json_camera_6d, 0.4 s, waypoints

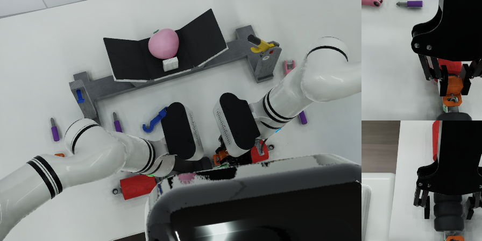R 86 68 902, -36 45 82, -31 -88 35, 17. L 31 100 924, 48 20 85, 27 89 -36, 54. Camera 922, 0 -37 -93
{"right": {"position": [0.086, 0.068, 0.902], "rotation": [-0.879, 0.127, -0.459, -0.311, -0.883, 0.351], "gripper": 0.017}, "left": {"position": [0.031, 0.100, 0.924], "rotation": [0.834, -0.401, -0.379, 0.267, 0.894, -0.359], "gripper": 0.054}}

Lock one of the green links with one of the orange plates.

{"right": {"position": [0.087, 0.071, 0.909], "rotation": [-0.879, 0.127, -0.459, -0.311, -0.883, 0.351], "gripper": 0.000}, "left": {"position": [0.031, 0.100, 0.924], "rotation": [0.835, -0.398, -0.379, 0.265, 0.896, -0.356], "gripper": 0.055}}
